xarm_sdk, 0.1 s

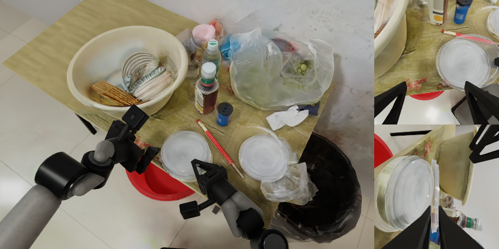R 442 92 85, 71 63 -31, 24 20 95, 10. L 481 226 131, 55 -42 -72, -61 -79 0, 82. Base. Camera 235 97 708, 46 3 -89, 6 -100 -1
right.set_servo_cartesian([441.6, 91.7, 85.2, 108.3, -0.2, 131.1])
right.set_gripper_position(92)
left.set_servo_cartesian([481.2, 226.4, 131.4, 179.8, -43.9, -37.2])
left.set_gripper_position(777)
base.move(0.0, 0.0, 0.0)

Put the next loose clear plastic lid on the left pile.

right.set_servo_cartesian([443.1, 91.0, 83.7, 107.8, 0.1, 130.7])
right.set_gripper_position(0)
left.set_servo_cartesian([480.8, 226.3, 130.4, 179.8, -43.9, -37.2])
left.set_gripper_position(767)
